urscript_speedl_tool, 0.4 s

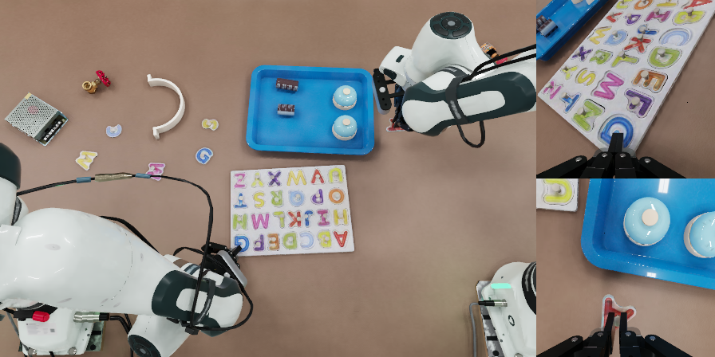R 298 954 510, -1 100 1, -15 -1 99, 9. L -107 1021 201, 37 70 62, 56 36 -75, 0. Camera 1043, -3 93 35, 100 3 0

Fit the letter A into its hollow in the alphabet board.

speedl(in_tool([0.098, -0.100, 0.002, 0.00, -0.01, 0.48]), a=5) # right
rq_move(255) # right
speedl(in_tool([0.000, 0.000, 0.000, 0.00, 0.00, 0.00]), a=5) # left
rq_move(254) # left
